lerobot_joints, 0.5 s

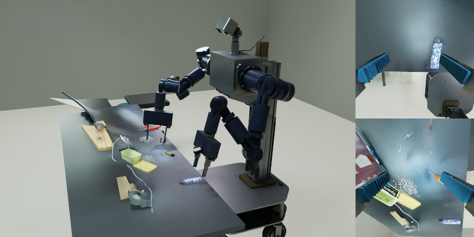R joints 163 -119 23 40 50 -90 -5, 464 -21 86, 15 6 -99, -92 37 -11, 91. L joints -108 -76 117 -133 -16 129 -37, 392 432 107, 26 3 -96, 2 -100 -2, 92. Camera 952 1677 848, -32 -88 -34, -94 34 0
{"right_j1.pos": 163.0, "right_j2.pos": -119.4, "right_j3.pos": 22.7, "right_j4.pos": 40.0, "right_j5.pos": 50.4, "right_j6.pos": -90.3, "right_j7.pos": -5.1, "right_grip.pos": 99, "left_j1.pos": -108.3, "left_j2.pos": -75.9, "left_j3.pos": 116.6, "left_j4.pos": -133.0, "left_j5.pos": -16.3, "left_j6.pos": 128.8, "left_j7.pos": -37.4, "left_grip.pos": 100}

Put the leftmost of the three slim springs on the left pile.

{"right_j1.pos": 162.5, "right_j2.pos": -120.4, "right_j3.pos": 23.3, "right_j4.pos": 38.2, "right_j5.pos": 48.8, "right_j6.pos": -89.7, "right_j7.pos": 7.3, "right_grip.pos": 23, "left_j1.pos": -108.3, "left_j2.pos": -75.9, "left_j3.pos": 116.6, "left_j4.pos": -133.0, "left_j5.pos": -16.3, "left_j6.pos": 128.8, "left_j7.pos": -37.4, "left_grip.pos": 100}
